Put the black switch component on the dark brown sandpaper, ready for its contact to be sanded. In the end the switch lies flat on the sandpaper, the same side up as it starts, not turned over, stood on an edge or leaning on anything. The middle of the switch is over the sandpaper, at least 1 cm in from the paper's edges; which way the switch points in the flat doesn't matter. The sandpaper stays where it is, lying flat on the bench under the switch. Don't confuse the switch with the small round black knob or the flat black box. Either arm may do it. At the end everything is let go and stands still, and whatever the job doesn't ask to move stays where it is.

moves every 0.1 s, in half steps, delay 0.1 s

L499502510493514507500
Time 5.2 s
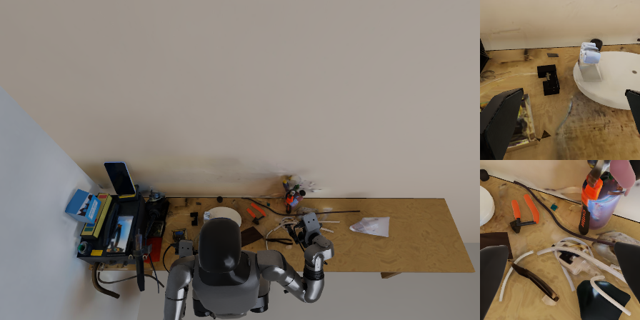C557 R552760345463557574591507540082e556757283 L450780340512530595599499488082e441752256

L496502522487526513500
L494502528482534518500
L490506527480534518500
L490508525478534520500
L488510525478534520500
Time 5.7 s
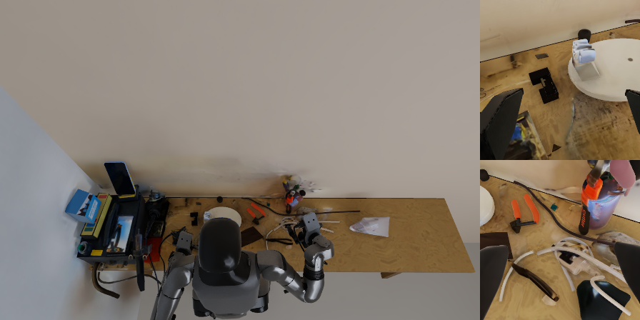C557 R552760345463557574591507540082e556757283 L450781345529541587594508465082e431754263

L488510525478534520500
L486512525478534518500e433488572
L482516524478532518500e437480573
L482516524478532518500
L484514527480532518500
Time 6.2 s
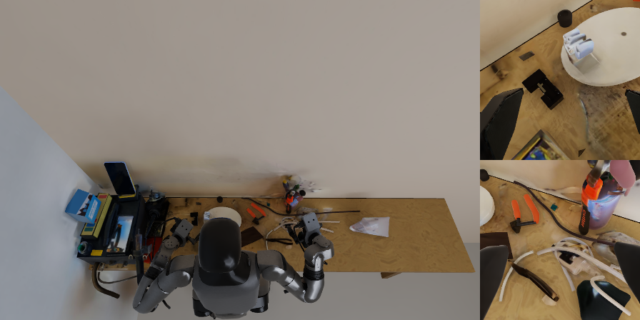C557 R552760345463557574591507540082e556757283 L449783350545558568577514438082e416754279

L484516527480532520500
L484518527480532520500
L482518526480532520500
L482518526480532520500
L480518526482534520500
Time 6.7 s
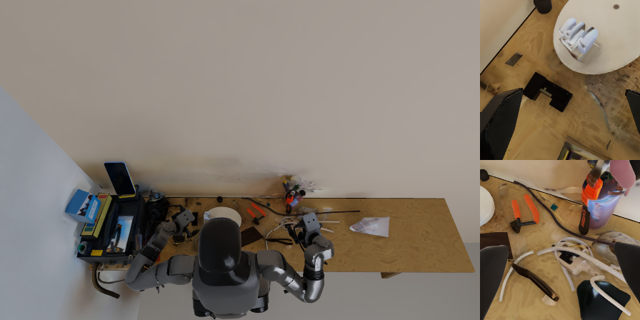C557 R552760345463557574591507540082e556757283 L448786356552574542551512415082e410748297

L480520526482534522500
L480520526482534522500
L478520526484530523500
L478518522486524519500
L480514520489520515500
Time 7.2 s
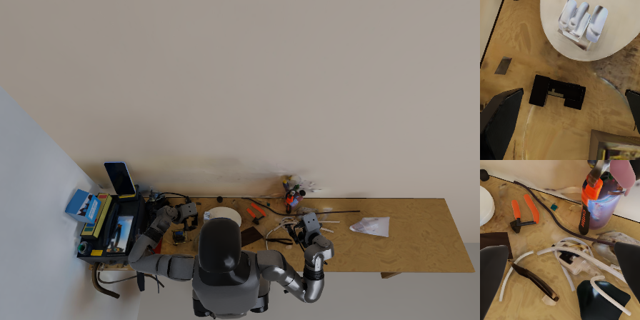C557 R552760345463557573591507540082e556757283 L447791360550585516525504403082e411746311

L482502518495510510500
L484500521497510510500
L486498521497512510500
L488498527499516512500
L486500525497514512500
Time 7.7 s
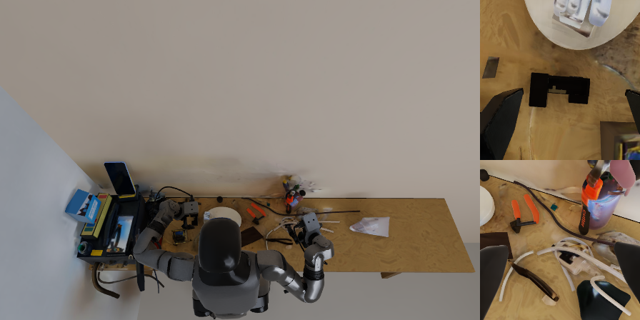C557 R552760345463557573591507540082e556757283 L446794361545589503511498401082e413747317

L486496523501508508500
L486490519
L490486517506496501500
L492484519506496501500
L492484519506496501500
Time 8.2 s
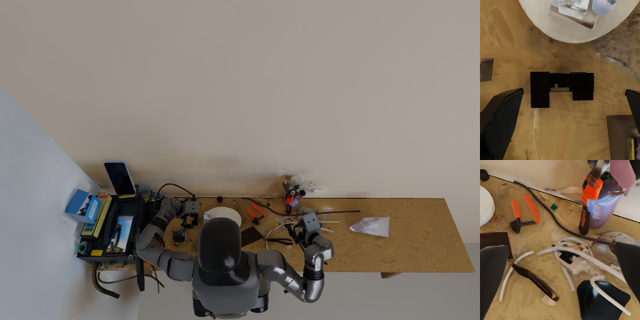C557 R552760345463557573591507540082e556757283 L445796362542591499506496400082e415747320

L492484519506496501500
L495484516506496501500
L497488512
L497494506
L502496504
